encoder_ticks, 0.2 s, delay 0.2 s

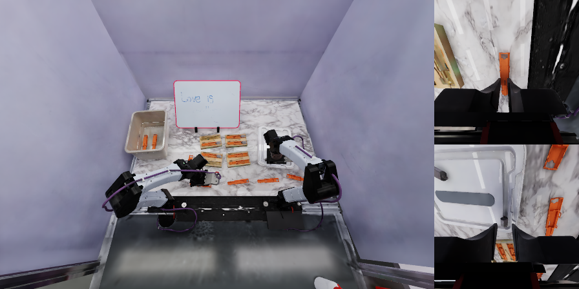R joints 15 80 48 -54 21 112, 244 -271 57, 14 -33 -93, -98 11 -19, 37. L joints -50 68 32 -36 17 43, 113 131 28, -4 -40 -91, -99 10 0, 18. Camera -169 40 957, 49 0 -87, -1 -100 0
2214,2963,2596,1437,2289,3320,37,1474,2827,2417,1636,2240,2532,18

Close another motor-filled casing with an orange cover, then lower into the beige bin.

2212,2952,2541,1519,2281,3334,29,1484,2814,2494,1538,2248,2541,0
